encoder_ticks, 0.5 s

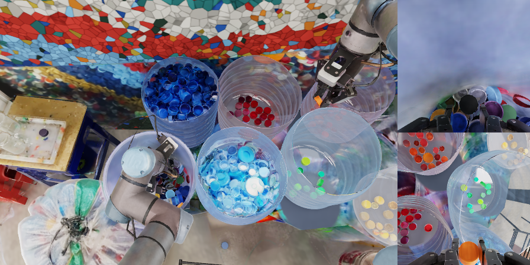R joints 76 -72 60 -63 -87 -103, 564 -365 393, -23 12 -97, -97 -2 23, 28. L joints 51 -68 109 -146 -89 -161, 573 98 98, 22 -16 -96, -83 -54 -10, 40. Camera 299 41 1005, 37 -9 -92, -23 -97 0
2918,1229,2727,1329,1058,874,28,2630,1269,3283,381,1031,222,40

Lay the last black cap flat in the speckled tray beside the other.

2917,1228,2735,1289,970,913,0,2630,1296,3282,356,1031,221,40
